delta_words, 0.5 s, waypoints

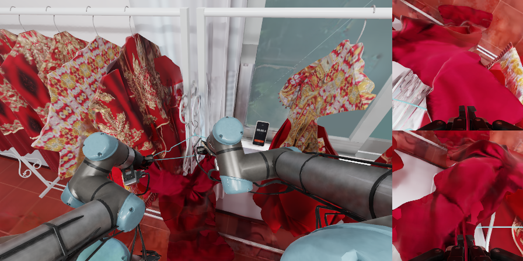R 37 577 526, -11 84 53, -99 -4 -15, 6. L -233 608 484, 10 88 47, -95 22 -21, 6. Camera 1853, -3 65 76, 100 4 0

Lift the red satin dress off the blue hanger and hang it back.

R left 1 down 3 away 22 tipaway 0 close 6 L left 7 down 4 away 22 tipaway 1 ccw 1 tipright 3 close 6
